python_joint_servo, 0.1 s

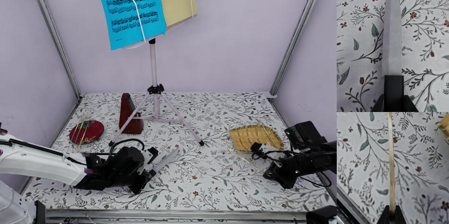R joints 16 49 33 -51 -13 -30, 171 -309 89, 29 32 -90, 74 -67 1, 4. L joints -63 87 35 0 -12 -16, 190 101 47, 47 -44 -76, -69 -73 0, 24. Camera -177 8 663, 76 2 -65, 2 -100 -2
right.servo_j([0.277, 0.862, 0.569, -0.893, -0.233, -0.519])
right.gripper.move(0.004)
left.servo_j([-1.105, 1.517, 0.616, -0.008, -0.216, -0.280])
left.gripper.move(0.024)

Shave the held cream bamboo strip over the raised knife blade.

right.servo_j([0.254, 0.882, 0.575, -0.882, -0.225, -0.492])
right.gripper.move(0.000)
left.servo_j([-1.106, 1.583, 0.576, 0.103, -0.217, -0.279])
left.gripper.move(0.000)
